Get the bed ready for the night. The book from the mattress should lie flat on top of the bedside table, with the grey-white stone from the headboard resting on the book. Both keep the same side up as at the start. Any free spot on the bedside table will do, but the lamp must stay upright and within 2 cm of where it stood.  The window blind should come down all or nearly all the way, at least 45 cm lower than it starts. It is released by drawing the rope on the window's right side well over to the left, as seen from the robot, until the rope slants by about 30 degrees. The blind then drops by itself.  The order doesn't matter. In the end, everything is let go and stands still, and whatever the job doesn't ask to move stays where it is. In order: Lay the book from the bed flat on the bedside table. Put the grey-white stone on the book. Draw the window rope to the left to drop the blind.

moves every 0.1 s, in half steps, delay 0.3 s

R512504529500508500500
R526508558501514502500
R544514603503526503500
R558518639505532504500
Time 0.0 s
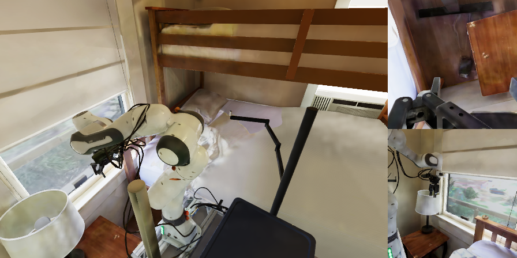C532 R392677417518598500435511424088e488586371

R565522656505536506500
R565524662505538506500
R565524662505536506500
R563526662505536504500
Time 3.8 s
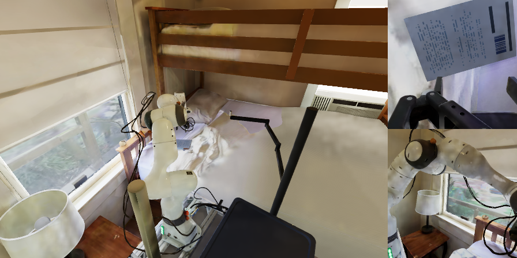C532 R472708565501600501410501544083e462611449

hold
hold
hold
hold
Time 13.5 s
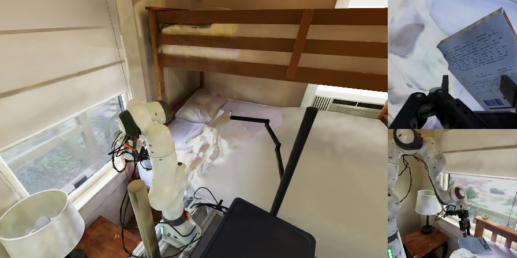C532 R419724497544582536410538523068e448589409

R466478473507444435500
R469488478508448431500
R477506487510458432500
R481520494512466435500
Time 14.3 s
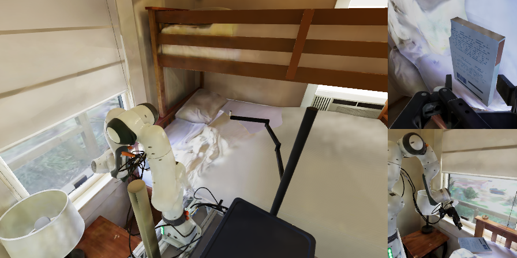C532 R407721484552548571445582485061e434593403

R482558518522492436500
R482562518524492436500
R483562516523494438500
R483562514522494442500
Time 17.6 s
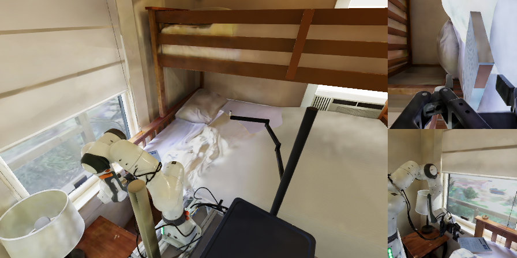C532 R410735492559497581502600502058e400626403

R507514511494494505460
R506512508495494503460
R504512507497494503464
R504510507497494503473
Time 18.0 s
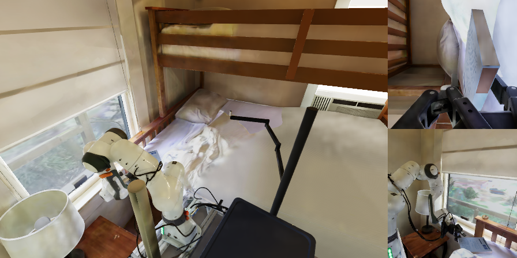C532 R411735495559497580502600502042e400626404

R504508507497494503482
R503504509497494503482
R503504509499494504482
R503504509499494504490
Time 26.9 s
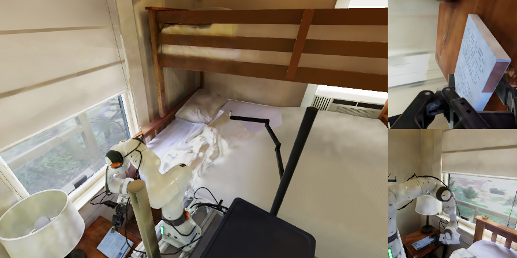C532 R368799401491544411505590544064e405656436

R524504545542494498505
R525494556542496500500
R526484558541496502500
R526442552541498509500
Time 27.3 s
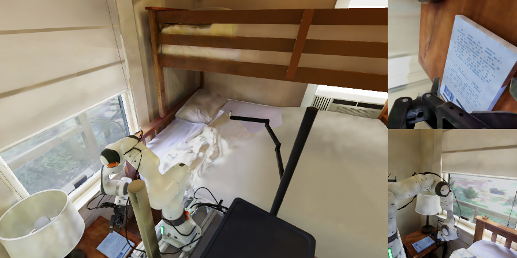C532 R368801403492558419507581558088e403649431

R526402546540498512500
R528360546540498519500
R530332551544500522500
R536320561544500522500
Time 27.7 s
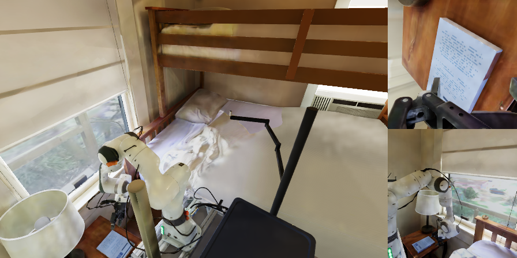C532 R368799410490568427508574567088e404641429

R544316568544500522500
R549322578542500519500
R549328584540500521500
R550336589538500518500
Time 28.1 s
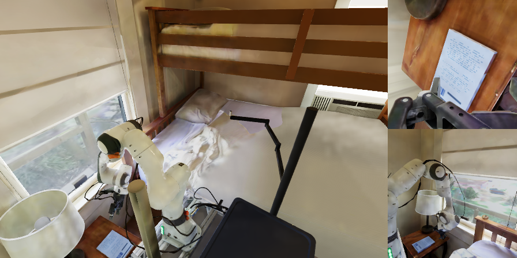C532 R367778418480576439503563577088e412620424

R552342591536498517500
R553346594536498517500
R550346595535500515500
R548348596535502515500
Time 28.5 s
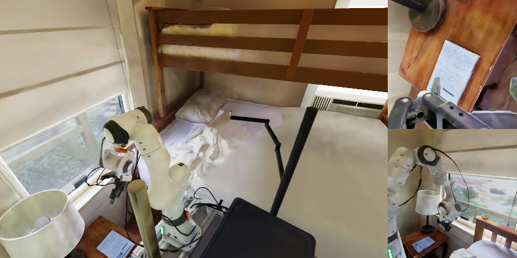C532 R369754431470582451500551586088e429600416

R546348596535502515500
R542350595535502515500
R540352594533504516500
R533362604531504516500
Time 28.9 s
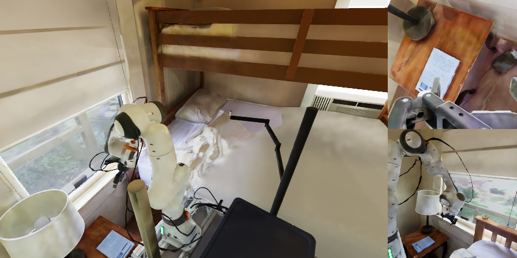C532 R373730448460585464497538592088e448589407

R527372611531504516500
R513394627527502515500
R498412642526502512500
R483440656524498511500
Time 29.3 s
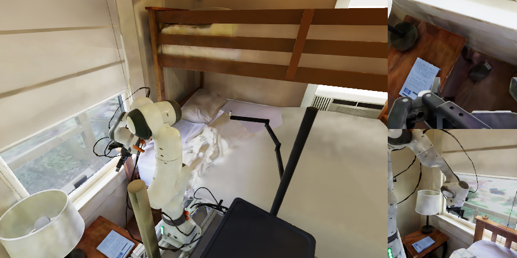C532 R375711462452585476498526597088e461584401

R472466667524496510500
R462492677521496506500
R452510684521496506500
R446518684519496506500
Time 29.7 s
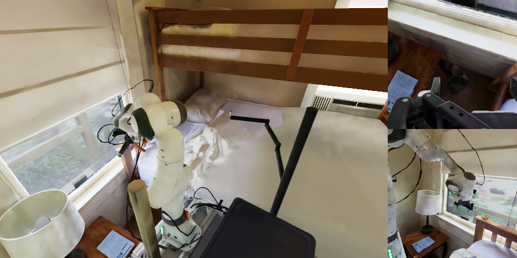C532 R375695485444582489500514599088e462585403

R443520685519496508500
R450518664517496507500
R456514643515496505500
R470510598511496504500
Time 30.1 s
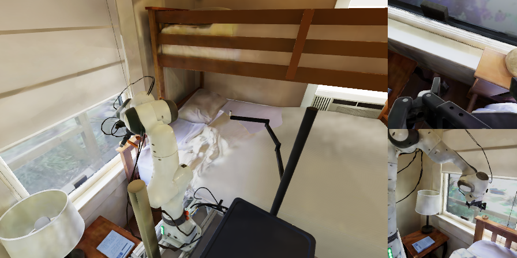C532 R370694505441580495501508600088e453588412

R479504561510496501500
R488502534508496500500
R492498519508496500500
R496496513508496502500
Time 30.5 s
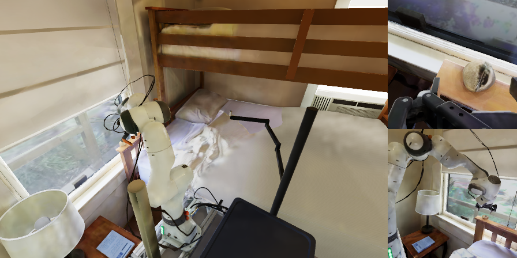C532 R365696523439579498502504600088e445595423

R498498512508496502500
R498498512506496500500
R499500510506496500500
R499500510506496500500
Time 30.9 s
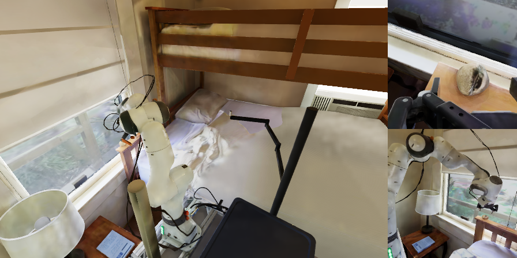C532 R363696525438579499502503600088e443596424

R501500511506496500500
R501500511506496500500
R500500513506496500500
R500500513506496500500
R500500513506496500500
R500502513506496500500
R500502513506496500500
R501502511506498500500
R501502511506498500500
R501502509506498500500
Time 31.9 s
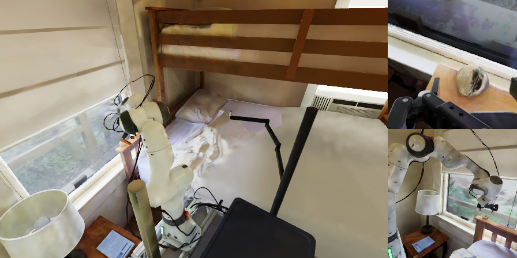C532 R363696525438579498501503600088e443596424

R501502509506498500500
R501502509
R501502509
R501502509
R501502509
R501502509
R500502508
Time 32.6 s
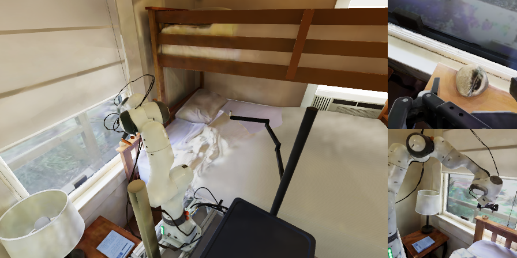C532 R363696525438579498500502600088e443597424

R498502506
R498500506
R499500504
R499500504
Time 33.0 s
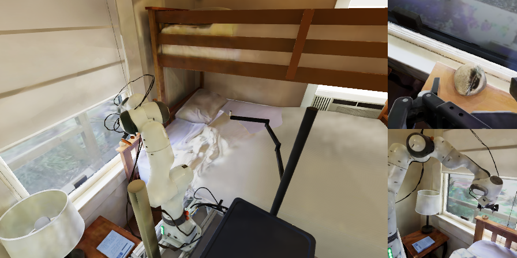C532 R364696526438579499499501600088e443597425

R484522504
R468542501
R462558501
R460566500
R470560503
R477550506
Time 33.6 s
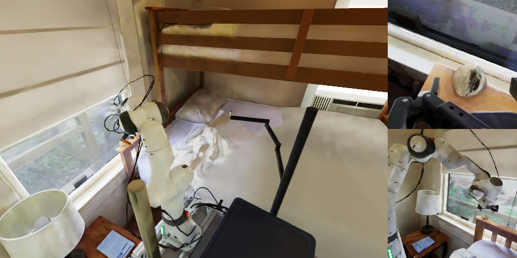C532 R361700526438578499499501600088e441598426

R486536506
R490524505
R493512504502502501460
R493504502502502501460
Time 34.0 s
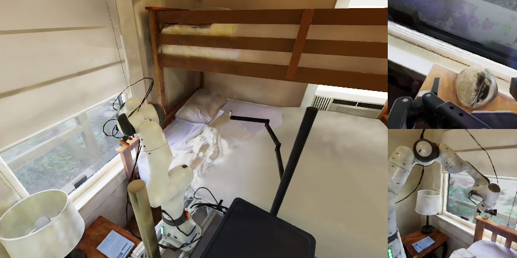C532 R359708525438579499499501600088e438601428

R493500502502502501460
R493498502502500501460
R493498502502500499460
R494498500501500498460
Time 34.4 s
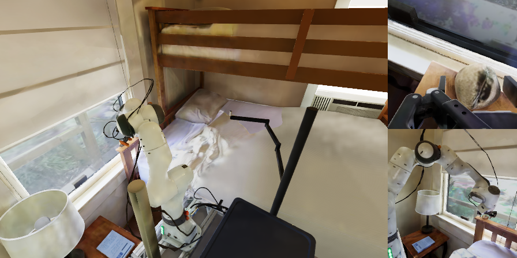C532 R358711526438579499500501600065e437603429

R494500500501502498460
R494500500501502498460
R494500500501502498460
R494500500
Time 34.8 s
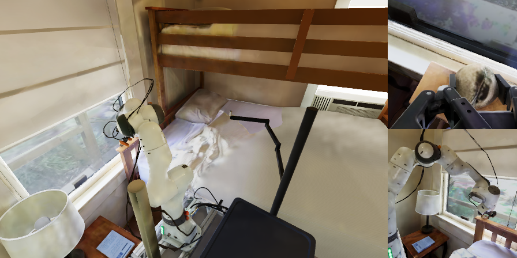C532 R358711526438579499499501600052e437603429

R496500501
R496500499
hold
hold
hold
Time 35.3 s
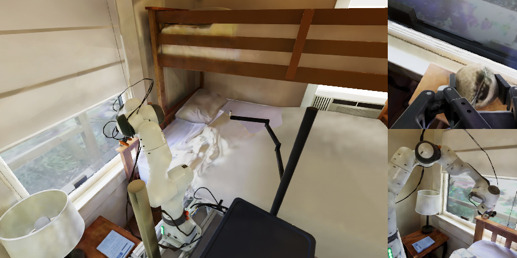C532 R358711526438579500499500600052e437603429

hold
hold
hold
hold
hold
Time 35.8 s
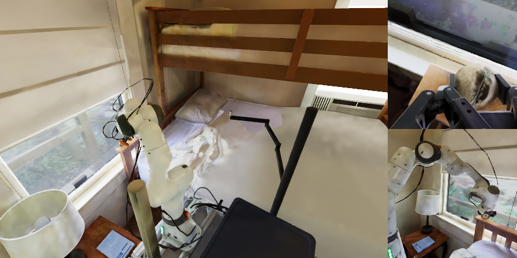C532 R357711526438579500500500600052e437603429

hold
R501466496
R502434494
R505424451499490502490
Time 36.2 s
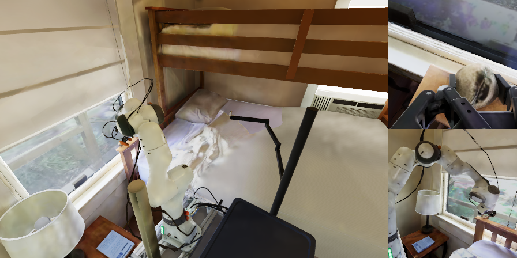C532 R357711526439579500500500600052e437602429

R506420406499480504490
R514456352497470503490
R523490317495464503490
R531518296497458503490
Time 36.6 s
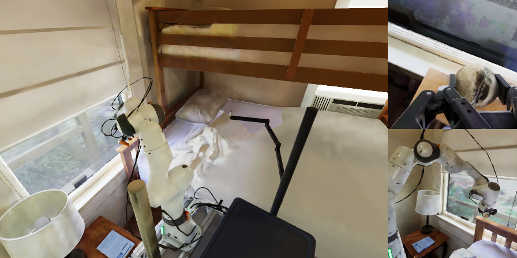C532 R357705526440580500499499600052e438601427

R537530292497456503490
R540530295499456504490
R539526299498456506490
R538522302500458506490
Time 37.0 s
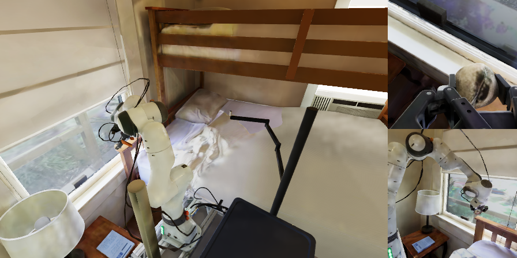C532 R358706501442580488481500598052e444594419

R535520306500458506490
R534522308500460508490
R533526311500462508490
R533536318501462509490
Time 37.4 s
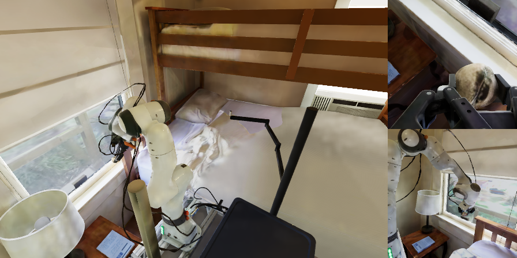C532 R361713478446581477463502593052e448590413

R531546325501464509490
R528560333501466509490
R528570341501468509490
R526584353501468509490
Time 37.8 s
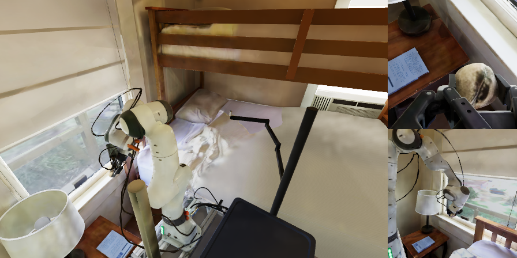C532 R365721448453580464442503582052e450587406

R523600363502470507490
R521618377503472505490
R518632386503472505490
R515644398503474505490
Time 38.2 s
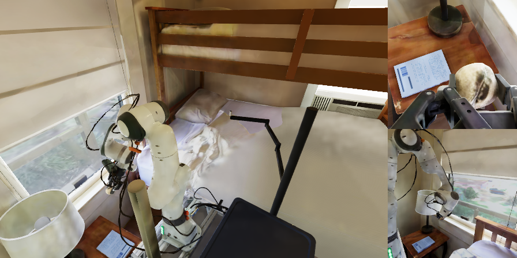C532 R368733425458579455429502571052e446589405

R514652406501476504490
R507656414501478504490
R501662421503478505490
R498664424503478503490
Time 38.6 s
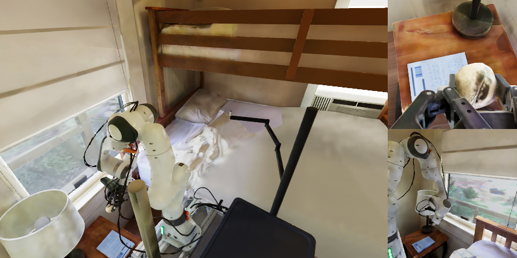C532 R372752407464579450420502560052e432596409

R498668424503478503490
R496658438503482503490
R494650452505486504490
R491628474505492504490
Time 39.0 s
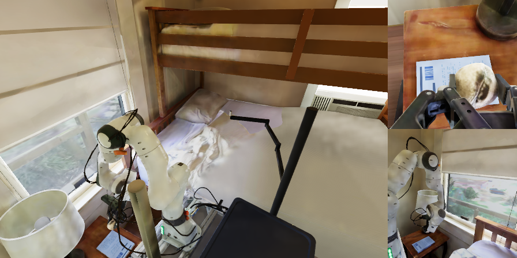C532 R374774394470578445414502550052e416611414

R490610491505498504490
R489588503505500504490
R491572510507500504490
R492554512507500504490
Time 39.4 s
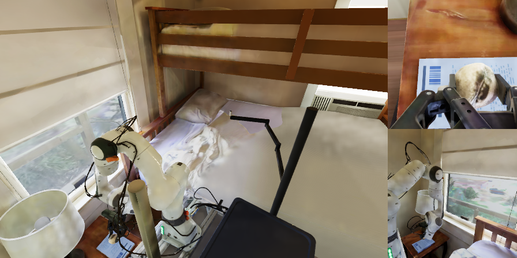C532 R375791386474578443411503545052e404626417

R494542513507500504490
R496534511507502504490
R498530512507502504490
R500522513506500502490
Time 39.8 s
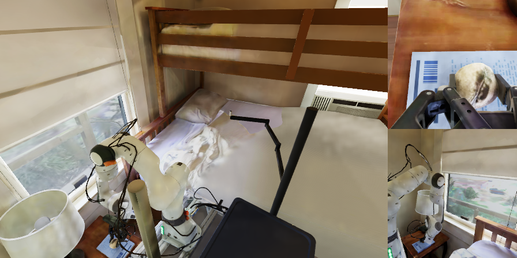C532 R374801386474578443411503545052e400637419

R503516511506500502490
R501510511506500502490
R503506511506500502490
R503504511506500502490
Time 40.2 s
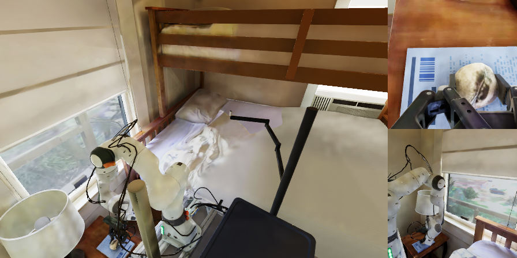C532 R373804386473578443411502545052e399640419

R503504509506500502490
R503504509506500502490
R503504509506500502490
R503504509506500502490
R503504509506500502490
R504504507506498502490
R503502505
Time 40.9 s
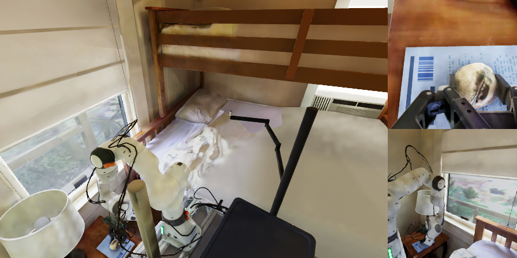C532 R373805386473578443411502546052e399640419

hold
hold
hold
hold
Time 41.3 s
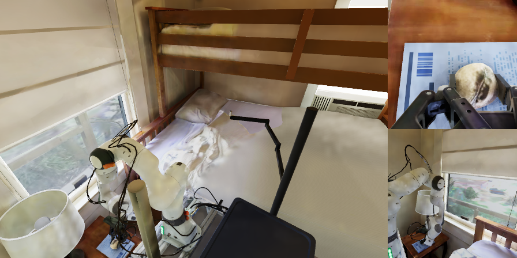C532 R373805387473579445411501545052e399640418

hold
hold
hold
hold
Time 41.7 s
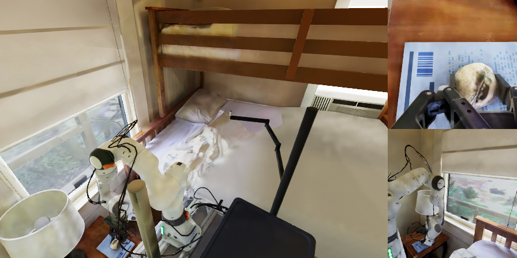C532 R373805387473579445411501545052e398640418

R500496500500500500536
R500496500500500500536
R500494500500502500536
R500494500500502500527
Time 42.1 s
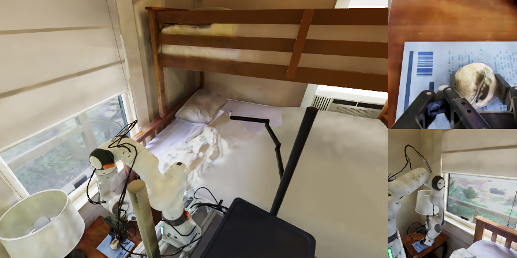C532 R374805387473579445411501545052e398640418

R503464509500500500518
R509432517500500500509
R517386534499502502500
R523348547497504503500
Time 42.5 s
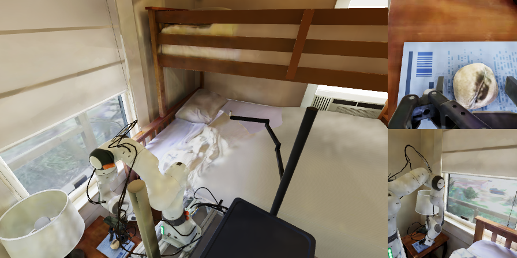C532 R373805387472579445411500545088e399638418

R526324566494510506500
R526312579491518510500
R525312587487524515500
R525318587484528518500
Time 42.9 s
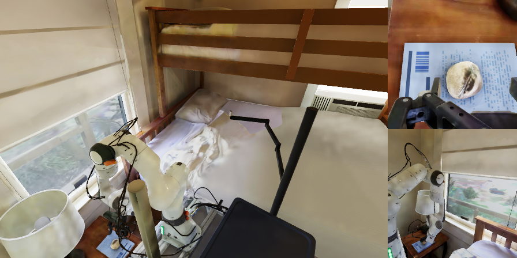C532 R373795393471580447411498546088e403629418

R526322585481530521500
R525326583481530521500
R523328582483528522500
R522330580483528520500
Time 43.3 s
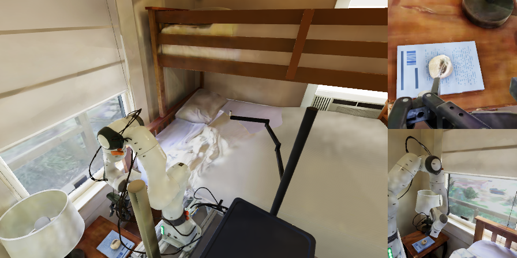C532 R373769411457576451419491558088e421608419

R520330579483528520500
R520332577483528520500
R522334578483528520500
R522338578483528520500
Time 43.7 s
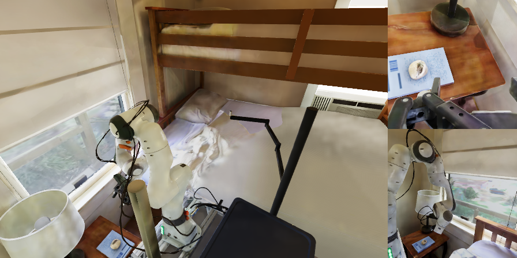C532 R374750425443569456429485569088e436597417

R523340580483526520500
R525344581483526520500
R525346583484526518500
R526350585486524519500
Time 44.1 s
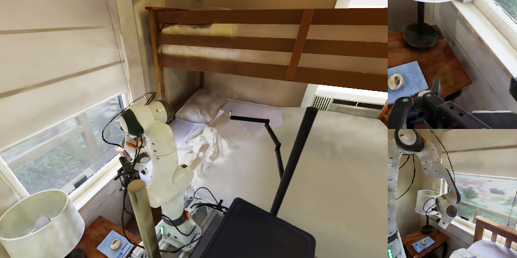C532 R373724443427559465445481581088e453588409

R523352589486524519500
R524354593486524517500
R523358595485522516500
R524360597485522516500
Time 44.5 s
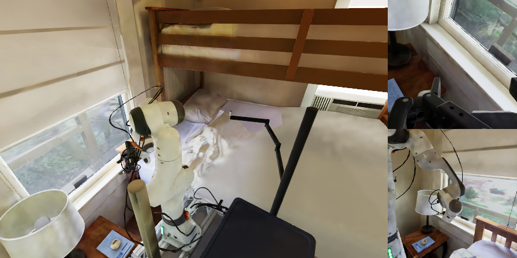C532 R375703459416549475461478589088e464584402

R524364599485520516494
R525368602485520514494
R525370604485520514492
R523372608486522517500
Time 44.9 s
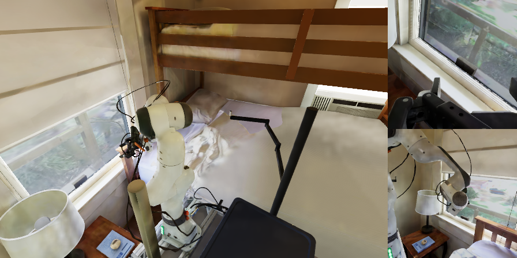C532 R376681476409539486476478595088e470583397

R522372611486522517500
R522374613486522519500
R521374615486522519495
R520376617486522517495
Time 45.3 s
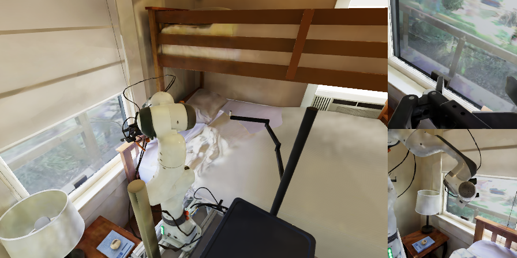C532 R379662493405531497490479597080e473583395

R522380620485520516494
R520386625485520516500
R518390631485522514495
R517394635485522514500
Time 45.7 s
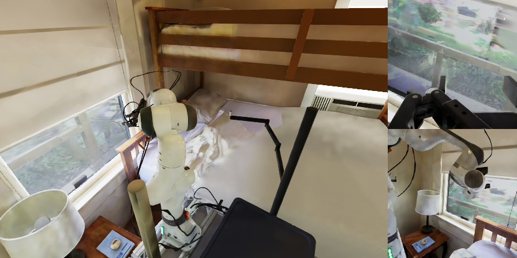C532 R381643507403522508504481598074e473583396

R516396639485522514494
R515396641486524512500
R514396645488524513500
R514396645488526513500
